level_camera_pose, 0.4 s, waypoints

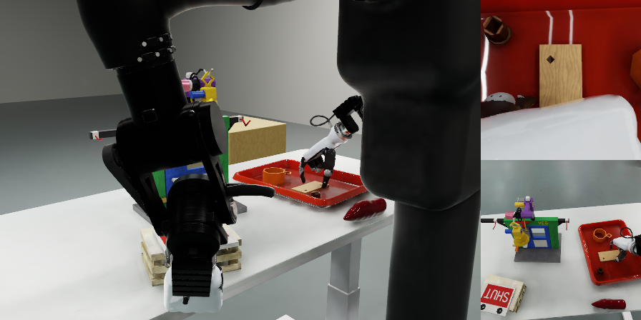R 205 376 1176, -26 93 -24, -66 0 75, 62, tips -28 94 193, -34 180 213, -42 112 160, -63 117 152, -84 123 145. L -105 329 624, -40 1 92, 0 100 -1, 32, tips 22 116 189, 24 185 198, 32 129 148, 54 134 141, 75 138 136. Camera 391, 0 25 97, 100 0 0
R551594544474593476434500575062t500500500i500500500m500500500r500500500l500500500 L474582406460501592500600499032t500500500i500500500m500500500r500500500l500500500

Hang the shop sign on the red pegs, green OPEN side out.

R551594544474593476434501575067t500501500 L471582413460501592501600500030t500499500
